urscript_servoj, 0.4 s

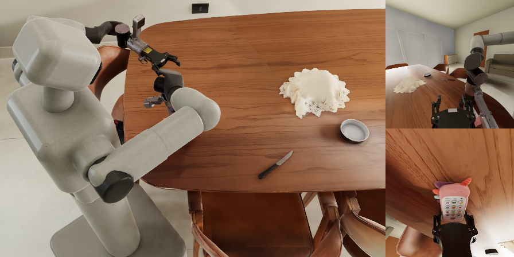R joints 87 -3 -120 -75 30 54 53, 382 16 22, 7 -20 -98, 94 34 0, 66. L joints -59 64 85 -76 -77 -23 -62, 453 174 225, 21 -97 -8, -98 -21 -1, 70. Camera -85 -644 1162, 37 46 -81, 78 -62 0
servoj([1.5201, -0.0562, -2.0973, -1.3006, 0.5241, 0.9500, 0.9308]) # right
rq_move(16) # right
servoj([-1.0368, 1.1132, 1.4882, -1.3287, -1.3479, -0.4036, -1.0868]) # left
rq_move(3) # left

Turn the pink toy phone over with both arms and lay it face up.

servoj([1.5020, -0.0622, -2.1014, -1.2841, 0.5194, 0.9436, 0.9210]) # right
rq_move(52) # right
rq_move(0) # left
